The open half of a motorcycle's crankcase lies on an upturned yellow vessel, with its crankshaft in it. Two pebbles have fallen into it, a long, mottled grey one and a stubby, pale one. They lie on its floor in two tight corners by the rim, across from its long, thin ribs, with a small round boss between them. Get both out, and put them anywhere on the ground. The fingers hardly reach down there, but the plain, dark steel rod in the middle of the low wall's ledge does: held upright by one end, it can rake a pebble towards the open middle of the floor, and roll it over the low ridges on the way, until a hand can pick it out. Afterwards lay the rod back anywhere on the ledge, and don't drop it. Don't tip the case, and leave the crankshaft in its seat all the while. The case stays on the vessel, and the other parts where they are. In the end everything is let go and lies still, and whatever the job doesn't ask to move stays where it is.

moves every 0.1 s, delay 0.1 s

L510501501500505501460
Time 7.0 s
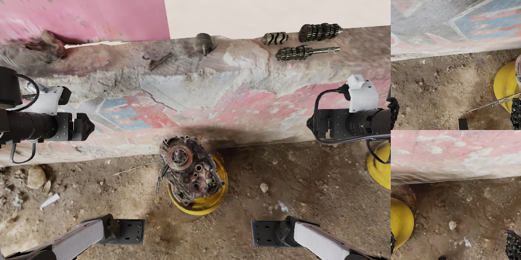C563 R587604307501587550600498500094 L415608307501590544600499499094

L520502502499510502460
L533503502499518503462
L540504501498522504481
L541506500498524505491
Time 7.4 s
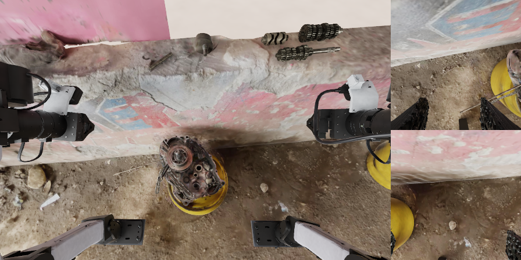C563 R587604307501587550600498500094 L425608308507590543599500483036

L541507498497525506500
L539508496497525506500
L538509494497525507500
L536508492498525507500
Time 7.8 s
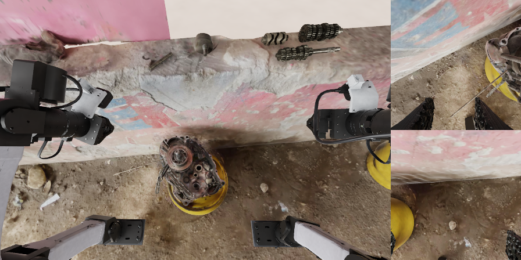C563 R587604307501587550600498500094 L440609307515591539590504457036

L535508490498525507500
L534509488498525508500
L533510487498525508500
L532510486499525508500
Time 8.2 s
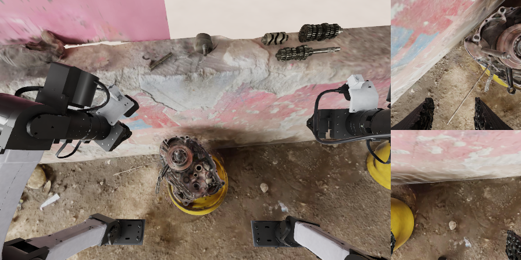C563 R587604307501587550600498500094 L452610304520592535575509434036

L530511486499525509500
L528512485499526509500
L528512486499526509500
L526513485500526509500
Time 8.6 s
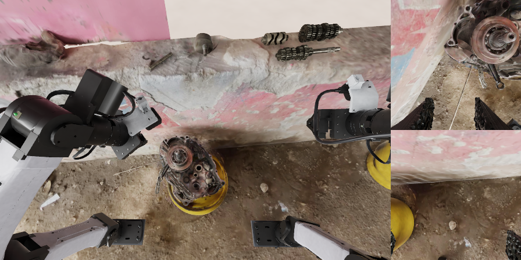C563 R587604307501587550600498500094 L463612299522593530554514417036

L526513484500526509500
L525513484501526509500
L524513486501526509500
L523514487502526509500
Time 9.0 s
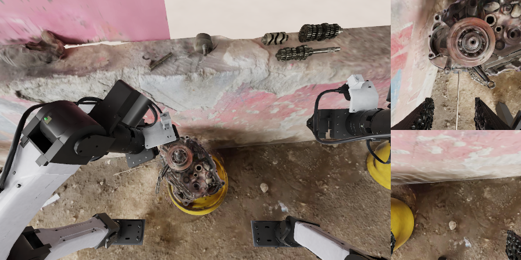C563 R587604307501587550600498500094 L472615294523594524528518406036

L523514487502526509500
L522514487503527509500
L522515487503527509500
L520516488503527509500
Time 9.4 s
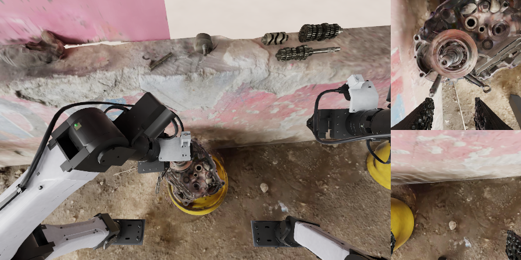C563 R587604307501587550600498500094 L480618289522595521500521402036

L520517488503527509500
L519518489503527509500
L519519489503527508500
L519520490504527508500
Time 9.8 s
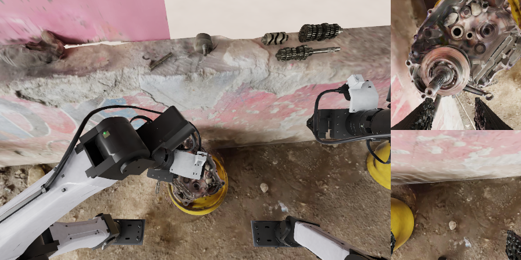C563 R587604307501587550600498500094 L486622285521596518476523406036

L519521491504527508500
L519523492504528508500
L518525493505528509500
L518528494505528509500
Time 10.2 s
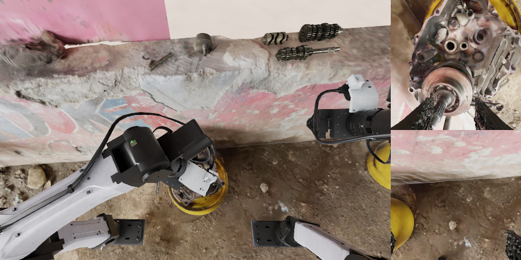C563 R587604307501587550600498500094 L493628282520597517451525416036

L518529495505528508500
L518532498505528508500
L518535499506528507500
L518538500506527506500
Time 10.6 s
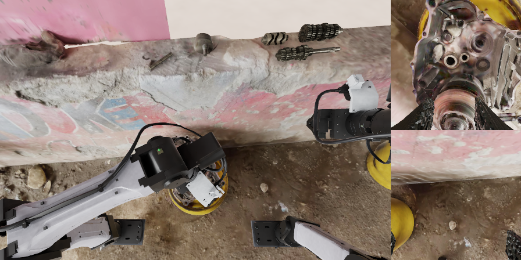C563 R587604307501587550600498500094 L499637281518597516427524436036

L516537501506524505500
L515532503505521504500
L513527503504516503500
L510523503504513503500
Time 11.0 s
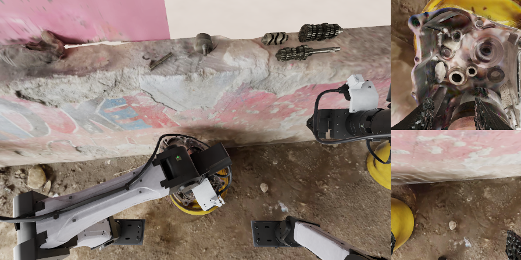C563 R587604307501587550600498500094 L504647281518597517415524454036

L506521501503510503500
L504518500502508503500
L503516500501507503500
L501513499501505503500
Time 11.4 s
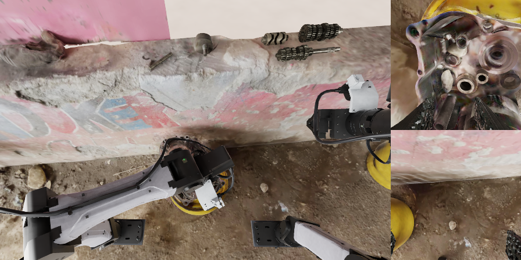C563 R587604307501587550600498500094 L506651282520596519412526461036

L500514498500504503500
L499515498500503503500
L499516498500503504500
L499515498500503504500
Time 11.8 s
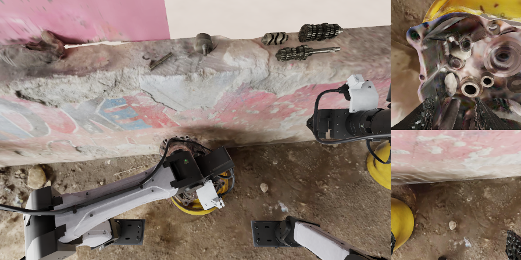C563 R587604307501587550600498500094 L507653282521596519411527463036

L498513497500503504500
L497510497499502504500
L496509497499502504500
L496508497499502504500
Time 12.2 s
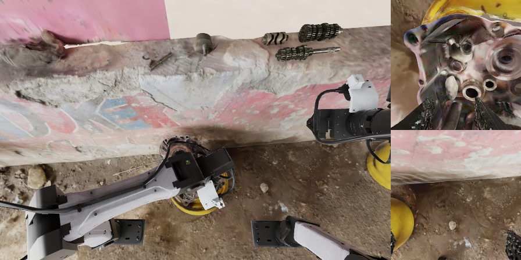C563 R587604307501587550600498500094 L508654283521596520411527464036

L496508497499502504500
L496508497499502504500
L496508496499501504500
L496508496499501504500
L496508496499501504500
L495508497499501504500
L495508497499501504500
L495508497499501504500
L496507497499501503500
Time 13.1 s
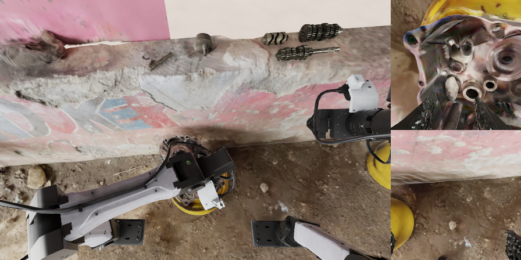C563 R587604307501587550600498500094 L508655283521596520410527464036

L496507497499501503500
L496507497499501503500
L496506497499501503500
L496506497499501503500
L497505498499501503500
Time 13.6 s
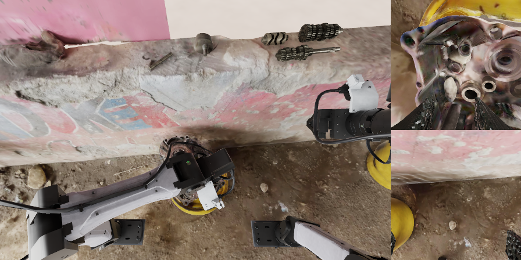C563 R587604307501587550600498500094 L508655282520596520410526464036

L497504498
L497504498
L497503498
L497503498
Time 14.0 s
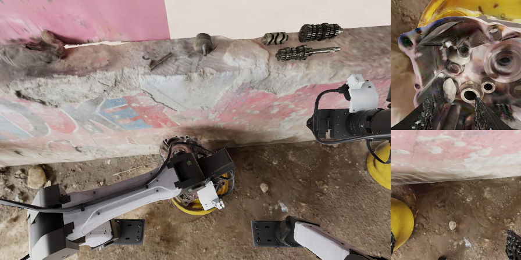C563 R587604307501587550600498500094 L507656282520596519410526465036

L497503498
L497503498
L497502498
L498501499
L498501499
L500508499499500502500
L503516500498501503500
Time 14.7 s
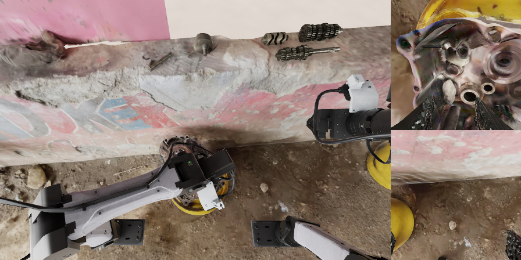C563 R587604307501587550600498500094 L508656282519596519410525465036

L504521500498501504500
L504520500499501503500
L505515501
L504508501500500500500
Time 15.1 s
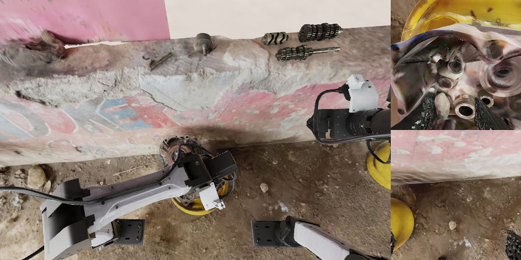C563 R587604307501587550600498500094 L508663282514598517408519465036

L503508502
L503508502
L503509501
L502509501
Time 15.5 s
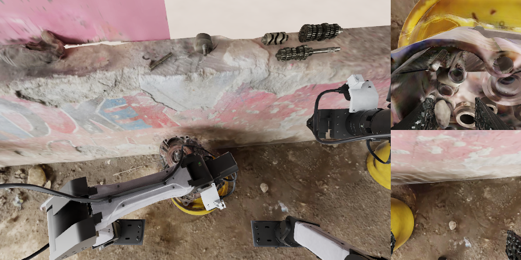C563 R587604307501587550600498500094 L509665282514598517408519465036

L502509501500500501500
L502509501
L502506501
L502502501
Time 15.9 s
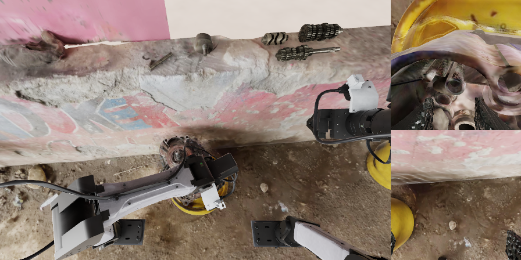C563 R587604307501587550600498500094 L509668282513598516408518466036

hold
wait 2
L502505501
L503509502
L503511502
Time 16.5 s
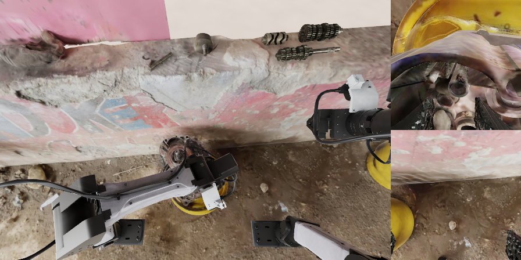C563 R587604307501587550600498500094 L510669282513598517408518466036

L502511501
L501509502
L502508502
L501508502
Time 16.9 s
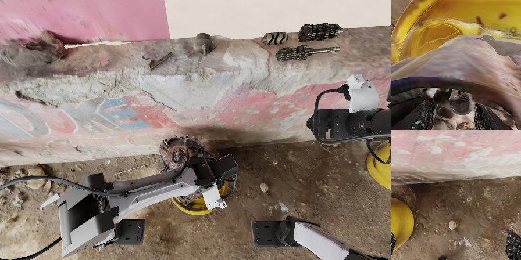C563 R587604307501587550600498500094 L510672283513598516408518466036

L501509502
L500506502
L500504502
L500502501
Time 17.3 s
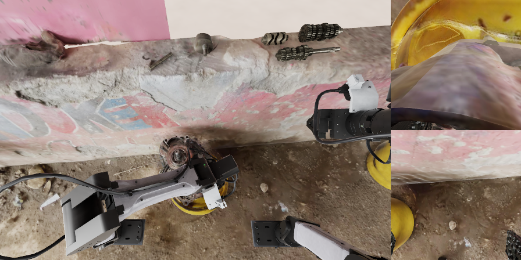C563 R587604307501587550600498500094 L511674283513598516408518466036

L500502501
L500502501
L500502501
L500502501
L500502501
L500502501501499499487
L500502501500499499487
L499502501500499500493
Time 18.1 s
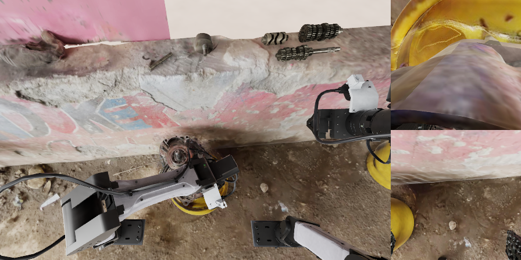C563 R587604307501587550600498500094 L511674283514598517408519466029

L498502501500499500495
L498502501500499500495
L498502501500499500495
L499502501500499500505
L498502501
L499502501
L498502501
L499502501
L498502501
L498502501
L499502501
L498494501
L497487500
L495471500
L493454500
L490433497500500499500
L487417493
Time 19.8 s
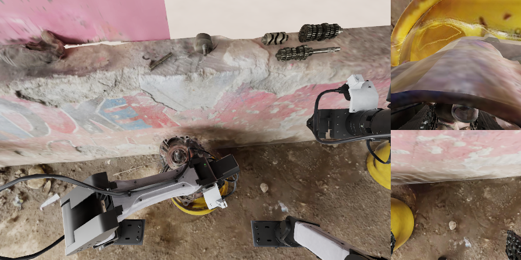C563 R587604307501587550600498500094 L511671283513598517408518466028

L485427480500501499500
L482446466499502500500
L479464457498502503500
L481476454498501502500
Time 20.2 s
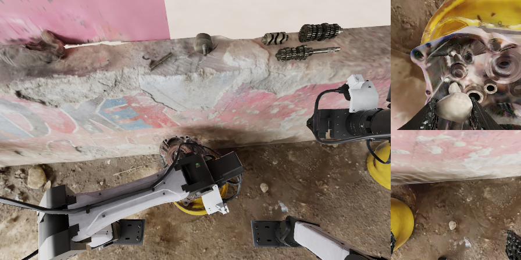C563 R587604307501587550600498500094 L510651275516597517407521471028

L481482456499499501500
L480487455499499501500
L483490470
L484492471500497500500
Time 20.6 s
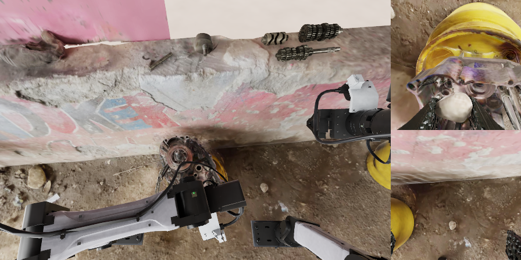C563 R587604307501587550600498500094 L507649261516598515405519475028

L484493468500497499500
L483493462
L486498460500498498500
L487505464500497498500
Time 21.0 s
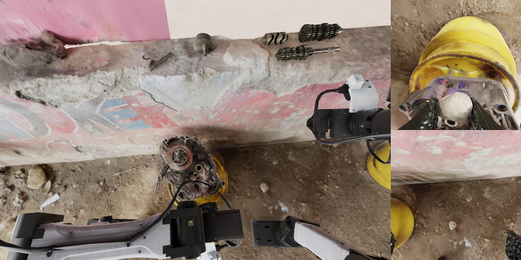C563 R587604307501587550600498500094 L505651251515598515404519478028

L488512466500496499500
L495505479500495497500
L500509485500495495500
L501517487500495495500
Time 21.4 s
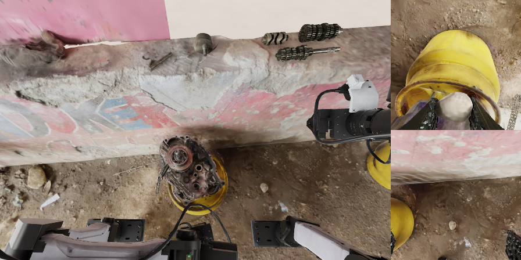C563 R587604307501587550600498500094 L501657239513598515403516479028

L499528485500496496500
L502518487499497496500
L506521492499497496500
L508528495499496496500
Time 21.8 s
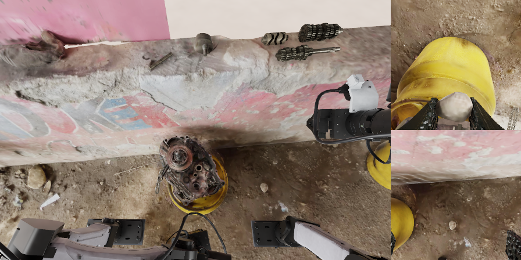C563 R587604307501587550600498500094 L499665235513598516404516479028

L505539495499497498500
L505528496499497498500
L508526497499497496500
L511527498499498495500
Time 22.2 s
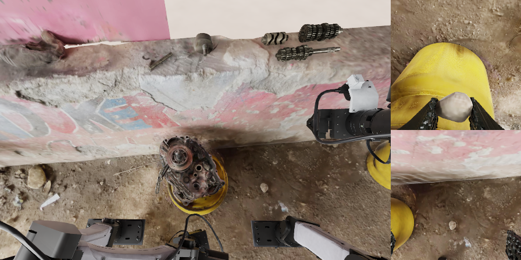C563 R587604307501587550600498500094 L498676234510598516403514478028

L507538499499498497500
L506528499499498498500
L508527499499498497500
L511528499498498496500
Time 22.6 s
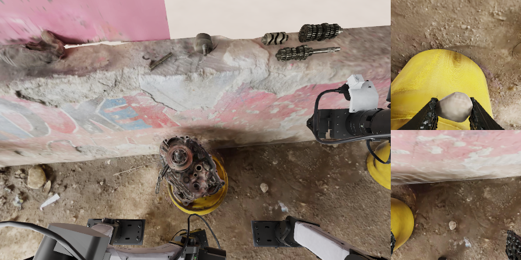C563 R587604307501587550600498500094 L497687234509598516403513478028

L508538500499498497500
L505528500
L508527499498498497500
L511529500498498496500
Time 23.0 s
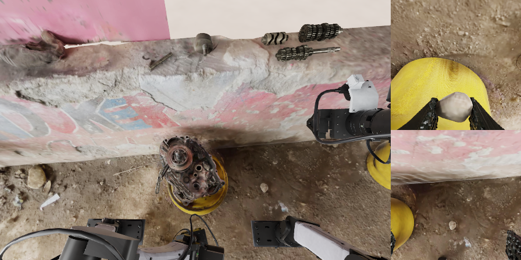C563 R587604307502587550600498500094 L497699234509598515403512478028

L508539500498498498500
L504530500
L507528500498498498500
L510530500498498497500
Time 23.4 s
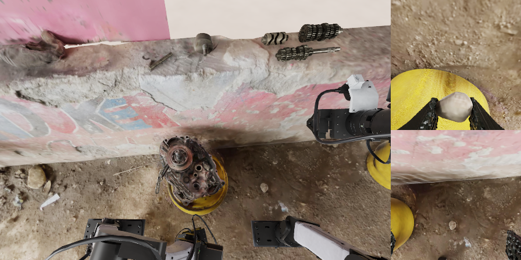C563 R587604307502587550600498500094 L498710234508598515403511477028

L508539501498498498500
L507529501498498498500
L512527501498498496500
L516527500498498495500
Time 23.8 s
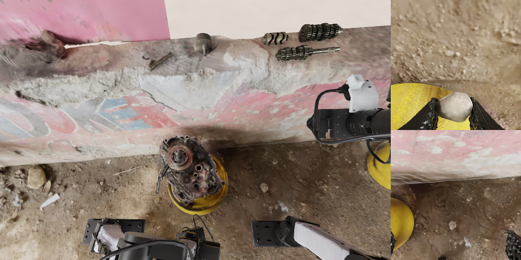C563 R587604307502587550600498500094 L496722234506599515403510477028

L514532500498498497500
L514523500498499497500
L517517500498499496500
L518514500498499496500
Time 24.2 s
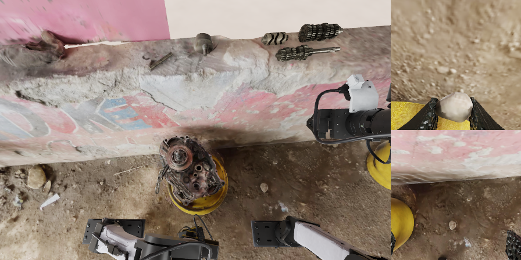C563 R587604307502587550600498500094 L495731234505599516403509477028

L515515500498498497500
L511514501498499498500
L509511501
L510507501
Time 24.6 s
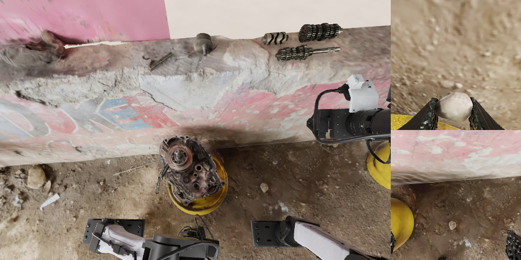C563 R587604307502587550600498500094 L497737234506599515403510477028

L511506500
L511506500
L510508500
L508509501
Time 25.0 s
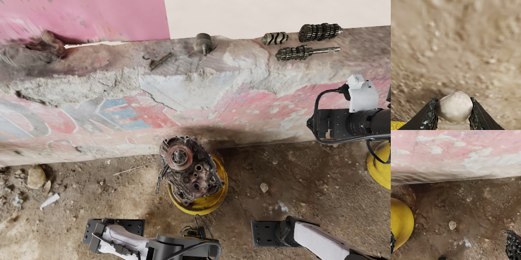C563 R587604307502587550600498500094 L497739234507599515403511477028

L508507501
L509504501
L509501500
L509500500
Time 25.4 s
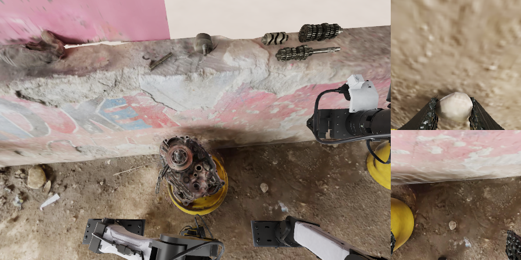C563 R587604307502587550600498500094 L497740234507599515403510477028

L509500500
L509500500
L509500500
L509500500
L509500500
L507500500
hold
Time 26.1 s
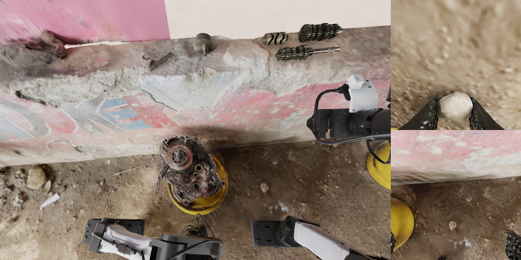C563 R587604307502587550600498500094 L500740235509598515404513475028

L496501499
L495501499
L495501499
L496501499
L496501499
L496501500
L496501500
L496501499
L496501499
L496501499
L496501499
L496501499
L496501500
L497500500
L496500500
L496500500500500502516
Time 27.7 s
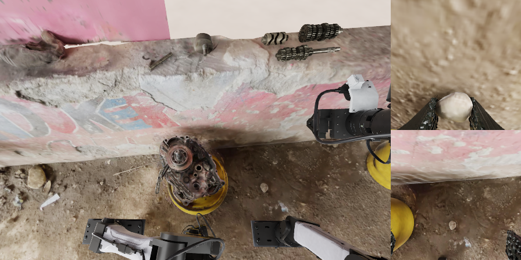C563 R587604307502587550600498500094 L500740235509599514404512476028

L497500499500500502516
L495500499500500502510
L490500498499500503500
L490490498499500503500
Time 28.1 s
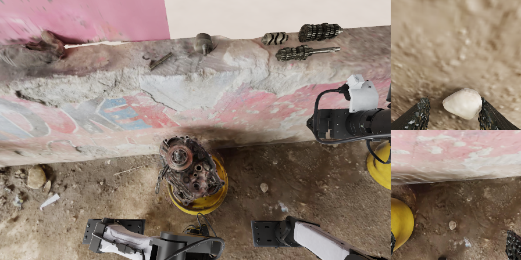C563 R587604307502587550600498500094 L502740235510598515404514475043

L490480498
L490459498499500502500
L493439499500500500500
L498425499500500497495
L497422499501500498495
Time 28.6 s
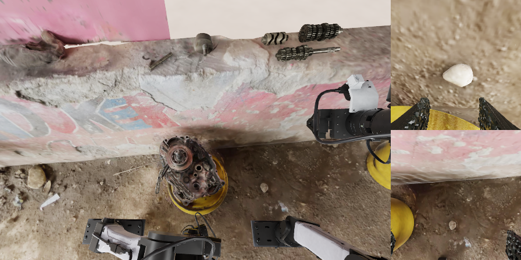C563 R587604307502587550600498500094 L502726235513598514404516475041

L489425500501500500492
L483428502502499503492
L478430503502499504492
L477432504502499504492
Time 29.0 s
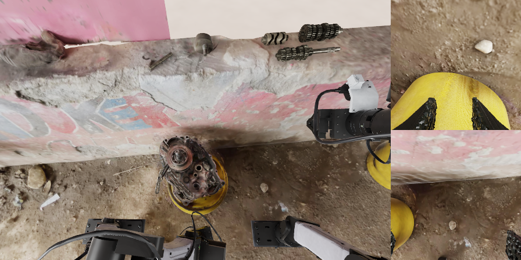C563 R587604307502587550600498500094 L505702235520597513406522476030

L479431503503499504492
L484429503503499503495
L489426504502498501500
L488425506502497500500
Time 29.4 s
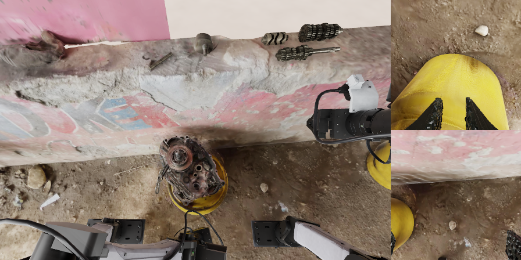C563 R587604307502587550600498500094 L503683235520597513406523476022

L486427515502495500500
L486429524502493501500
L487439540502489501500
L488446550501486500500
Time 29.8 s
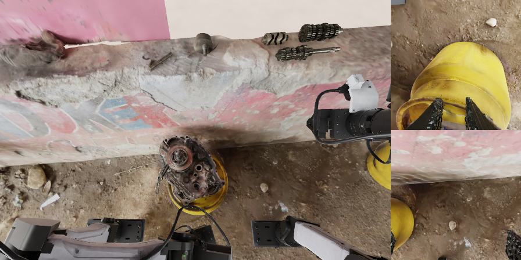C563 R587604307502587550600498500094 L505661239524596514408527471022

L487463551501487500500
L489475546501489500500
L492482540500491499500
L496485539500491498500
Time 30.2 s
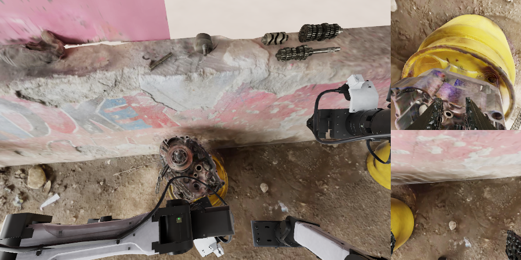C563 R587604307502587550600498500094 L503652259521596520415528455022

L500488540499491497500
L501492540499491498500
L502495526499494498500
L504497526500495497500
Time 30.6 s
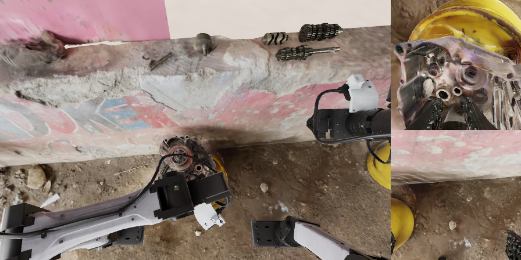C563 R587604307502587550600498500094 L502650273519596522422528444022

L507499530500494496500
L510500539500491495500
L511497530501493495500
L514504523502497493500
